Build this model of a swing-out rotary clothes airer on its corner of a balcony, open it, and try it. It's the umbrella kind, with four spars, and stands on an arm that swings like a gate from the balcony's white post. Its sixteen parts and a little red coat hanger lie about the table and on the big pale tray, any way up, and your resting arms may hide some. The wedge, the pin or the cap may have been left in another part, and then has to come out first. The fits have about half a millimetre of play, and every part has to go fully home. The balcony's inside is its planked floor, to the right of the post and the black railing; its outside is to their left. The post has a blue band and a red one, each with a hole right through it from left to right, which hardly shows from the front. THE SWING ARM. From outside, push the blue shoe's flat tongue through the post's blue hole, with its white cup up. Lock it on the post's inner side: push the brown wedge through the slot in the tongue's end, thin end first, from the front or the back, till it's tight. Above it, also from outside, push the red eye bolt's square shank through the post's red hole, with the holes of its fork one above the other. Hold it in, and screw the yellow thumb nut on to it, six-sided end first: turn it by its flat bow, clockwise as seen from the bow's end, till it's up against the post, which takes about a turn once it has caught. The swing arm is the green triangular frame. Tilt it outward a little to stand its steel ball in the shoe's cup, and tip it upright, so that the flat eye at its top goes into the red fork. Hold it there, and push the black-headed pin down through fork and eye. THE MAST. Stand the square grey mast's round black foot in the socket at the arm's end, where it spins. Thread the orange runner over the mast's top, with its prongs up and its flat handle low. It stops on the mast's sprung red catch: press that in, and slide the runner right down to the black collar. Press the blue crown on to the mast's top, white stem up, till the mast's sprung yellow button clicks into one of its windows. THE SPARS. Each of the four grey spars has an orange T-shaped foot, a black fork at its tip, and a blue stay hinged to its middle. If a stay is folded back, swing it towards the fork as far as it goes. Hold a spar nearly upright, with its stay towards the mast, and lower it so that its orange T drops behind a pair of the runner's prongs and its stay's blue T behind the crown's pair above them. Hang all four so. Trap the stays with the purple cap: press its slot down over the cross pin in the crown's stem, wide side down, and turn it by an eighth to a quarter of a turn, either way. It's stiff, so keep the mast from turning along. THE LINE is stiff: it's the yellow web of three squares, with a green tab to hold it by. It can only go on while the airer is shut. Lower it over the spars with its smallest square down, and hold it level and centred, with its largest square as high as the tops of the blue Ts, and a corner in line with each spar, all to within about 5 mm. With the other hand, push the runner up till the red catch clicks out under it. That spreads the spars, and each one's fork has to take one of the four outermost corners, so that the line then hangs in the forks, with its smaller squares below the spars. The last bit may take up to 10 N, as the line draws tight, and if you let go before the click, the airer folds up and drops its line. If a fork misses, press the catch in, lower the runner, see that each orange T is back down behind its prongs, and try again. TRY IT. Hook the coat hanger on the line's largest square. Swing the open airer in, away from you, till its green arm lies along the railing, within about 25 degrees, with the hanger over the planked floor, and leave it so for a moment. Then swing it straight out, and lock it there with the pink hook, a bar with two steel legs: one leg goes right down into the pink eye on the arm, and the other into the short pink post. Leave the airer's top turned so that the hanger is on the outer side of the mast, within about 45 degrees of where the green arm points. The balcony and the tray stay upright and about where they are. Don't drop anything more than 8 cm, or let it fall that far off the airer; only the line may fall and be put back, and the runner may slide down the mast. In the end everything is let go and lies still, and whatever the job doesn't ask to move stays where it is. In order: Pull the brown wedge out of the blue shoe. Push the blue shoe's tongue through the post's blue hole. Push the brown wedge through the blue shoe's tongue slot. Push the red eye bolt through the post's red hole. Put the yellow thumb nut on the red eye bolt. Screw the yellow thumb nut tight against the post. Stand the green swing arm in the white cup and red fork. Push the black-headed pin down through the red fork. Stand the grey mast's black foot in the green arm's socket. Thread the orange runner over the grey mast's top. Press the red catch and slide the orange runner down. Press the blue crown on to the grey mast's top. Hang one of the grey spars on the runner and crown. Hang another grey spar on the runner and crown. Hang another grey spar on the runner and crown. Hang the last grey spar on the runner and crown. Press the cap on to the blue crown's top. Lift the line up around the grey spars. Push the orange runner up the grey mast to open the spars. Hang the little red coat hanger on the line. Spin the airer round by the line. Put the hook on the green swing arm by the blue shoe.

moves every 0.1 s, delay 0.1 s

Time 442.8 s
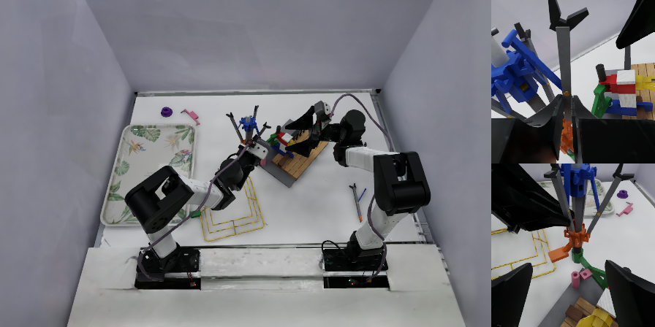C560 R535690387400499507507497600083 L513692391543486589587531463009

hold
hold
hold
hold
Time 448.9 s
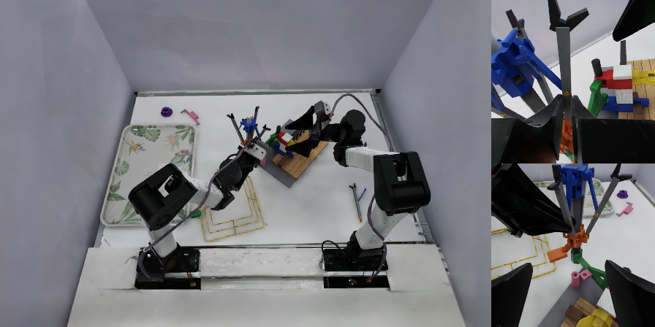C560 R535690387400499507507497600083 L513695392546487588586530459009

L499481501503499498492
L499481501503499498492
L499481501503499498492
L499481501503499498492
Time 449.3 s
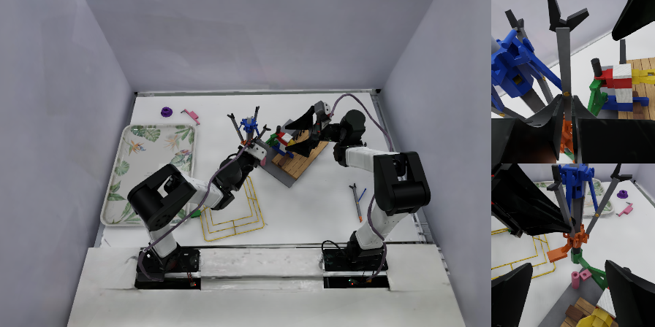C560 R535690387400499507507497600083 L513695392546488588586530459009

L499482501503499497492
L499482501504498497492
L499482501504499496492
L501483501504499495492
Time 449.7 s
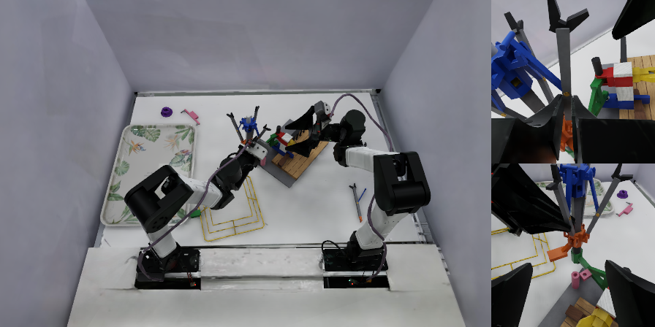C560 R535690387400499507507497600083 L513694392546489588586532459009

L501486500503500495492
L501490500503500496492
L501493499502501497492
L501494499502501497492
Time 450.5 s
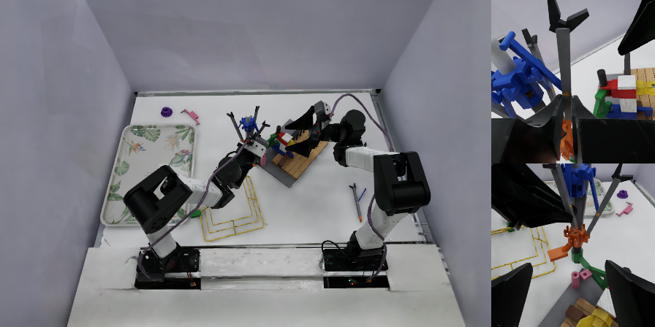C560 R535690387400499507507497600083 L513690392544484588587530462009

L502503499
L502503499
L502503499
L501504499
L501503499
L501503500
L501503500
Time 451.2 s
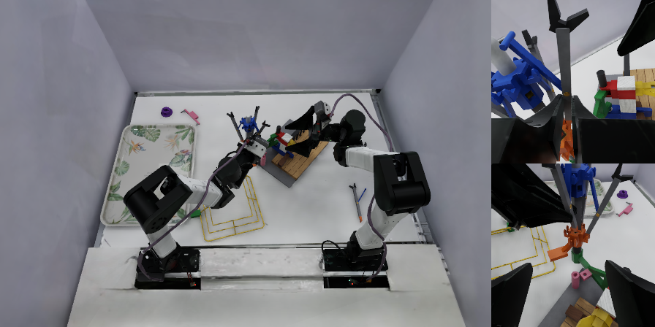C560 R535690387400499507507497600083 L513690392544484588587530461009

L500503500
L500503500
L505496497
L510488495501500500492
L513487493
L511486494
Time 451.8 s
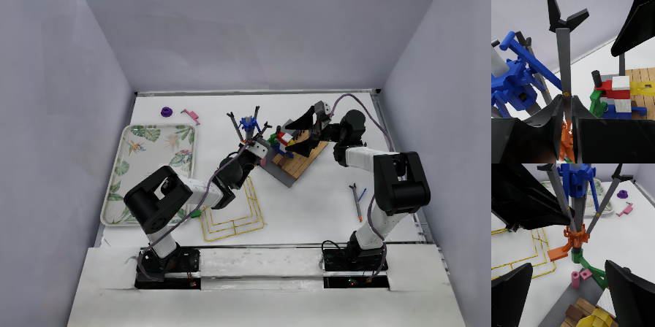C560 R535690387400499507507497600083 L515689391546484587586529459009

L506489497500497500492
L503492498500496501492
L502492499500496501492
L503491498500496501492
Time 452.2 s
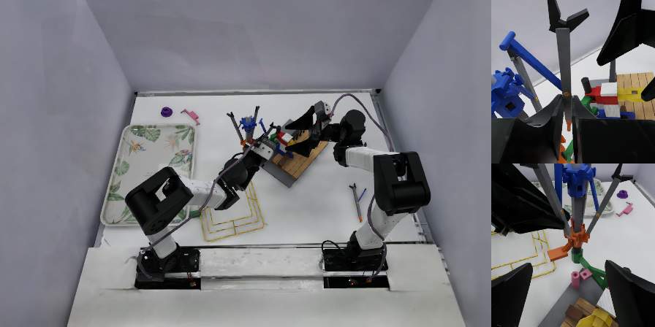C560 R535690387400499507507497600083 L519687389547483587586529458009

L502492499500496502492
L500493500500496502492
L498494501501497502492
L496494502501497502492
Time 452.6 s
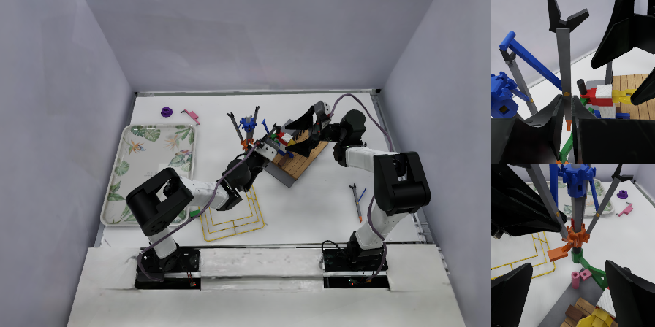C560 R535690387400499507507497600083 L521687388547484587587528459009

L496494502501497501492
L496494502501497501492
L496494502501497501492
L497494502501497501492
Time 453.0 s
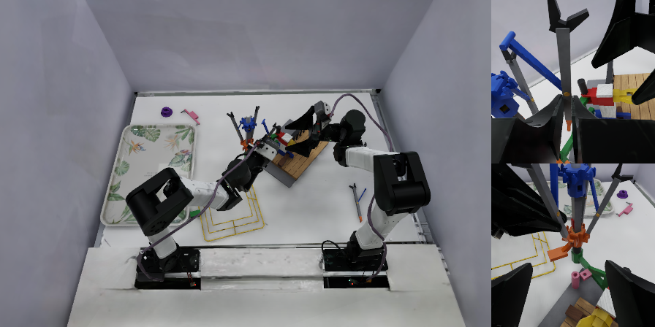C560 R535690387400499507507497600083 L521687388546484587587529459009

L498495501
L499498501
hold
hold
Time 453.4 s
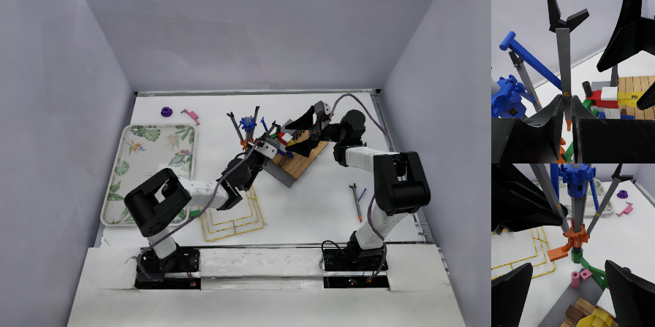C560 R535690387400499507507497600083 L520685388544483588588529462009

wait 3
L493501502499501501492
L486501504497501502492
L486501504498501502492
L486508505497502503492
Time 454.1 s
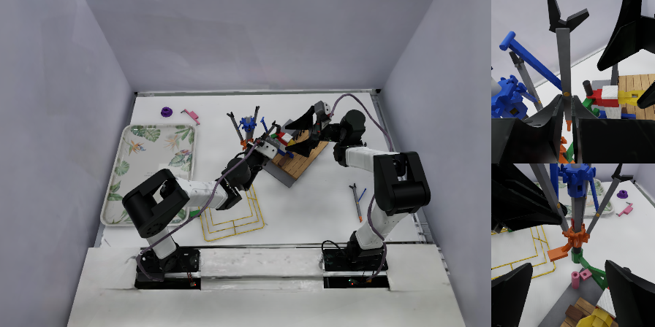C560 R535690387400499507507497600083 L519684388544484588587530461009

L489519505495503504492
L491528504493503506492
L492526502494503505492
L493522501495503503492
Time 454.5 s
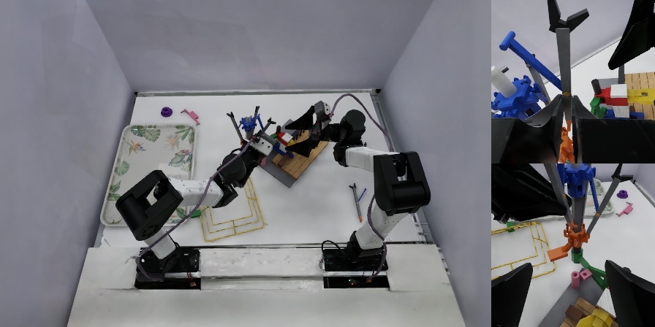C560 R535690387400499507507497600083 L516684390545486588586532461009

L492519501496502501492
L491518502497502501492
L492516502497502500492
L494516501
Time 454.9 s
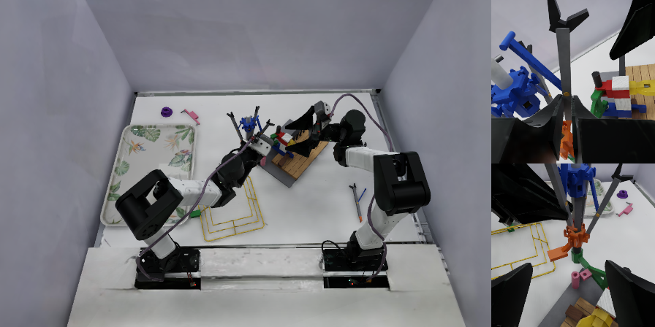C560 R535690387400499507507497600083 L515687391546489588585533459009

L495515501
L496515500
L496513501
L496512501
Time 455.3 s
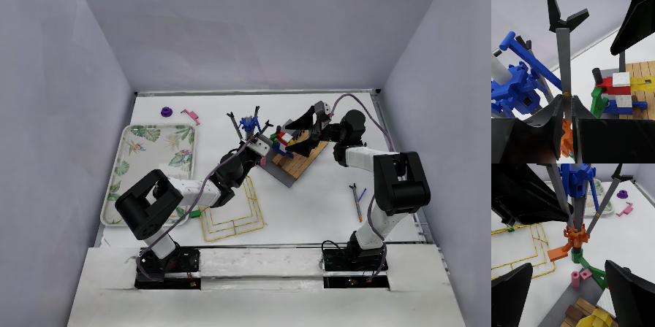C560 R535690387400499507507497600083 L514688391547490588585533459009

L496512501
L496512501
L496512501
L497512501
L499509500
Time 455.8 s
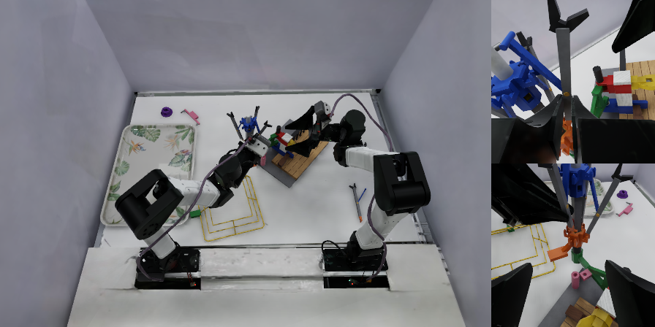C560 R535690387400499507507497600083 L513690391547490588585532458009

L500504500
hold
hold
hold
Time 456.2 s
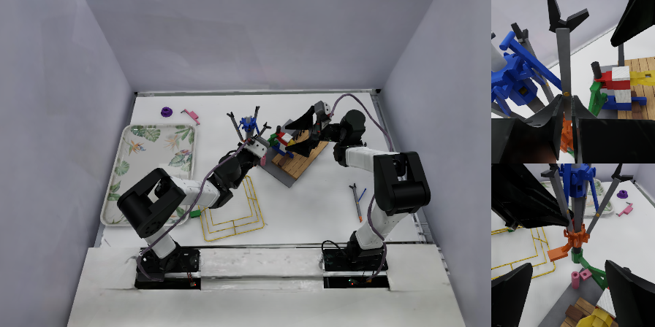C560 R535690387400499507507497600083 L513692391548491587585531457009

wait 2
L499502501
L498504501
L498506501
L499508501
L500509500
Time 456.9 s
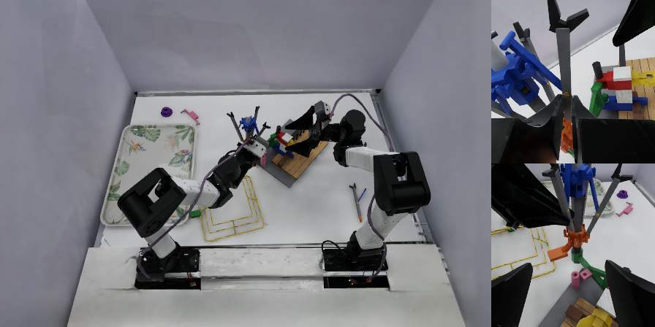C560 R535690387400499507507497600083 L513692391547490587585531457009

L500508500
L500507500
L501506500
L501507499
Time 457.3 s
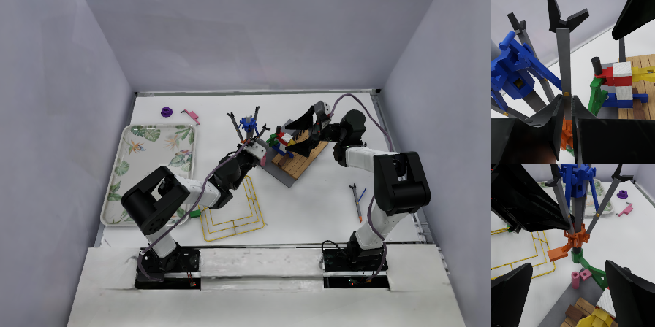C560 R535690387400499507507497600083 L513694391548491587585531457009

L501508499
L501508498
L502507498
L502504499
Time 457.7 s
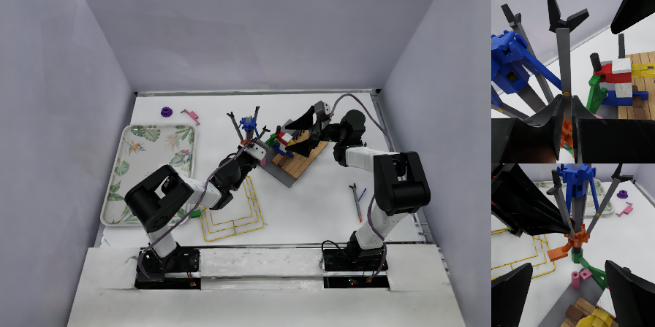C560 R535690387400499507507497600083 L513697391548491587585531457009

L501502499
hold
hold
hold
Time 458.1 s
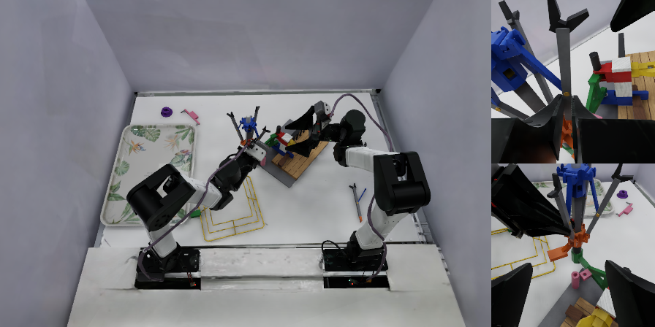C560 R535690387400499507507497600083 L513697391548490587585531457009

hold
hold
hold
hold
L499502500
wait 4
R504496504496506500495 L500500500500500501514
R507492508492512500495 L501500500500500501511
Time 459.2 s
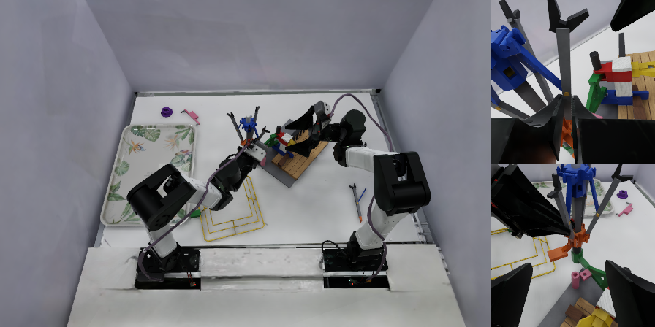C560 R535690387400499507507497600082 L513697391547490588585531457009

R512490511488518499492 L495495488501500500510
R515490512486521498495 L489490476501500499500
R518498512483523497491 L479486467
R519509511480523497494 L473475465503502498500
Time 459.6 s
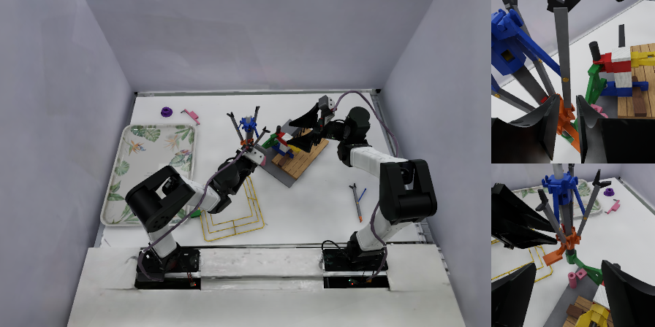C560 R537685390402500521521503598074 L510700387547493588585532457019

R515515508482518497496 L479477477503501498500
R515519505483516496494 L477489497499503503515
R515519503484514496494 L476503515495505507515
R517518501485515496500 L470512523492508510511
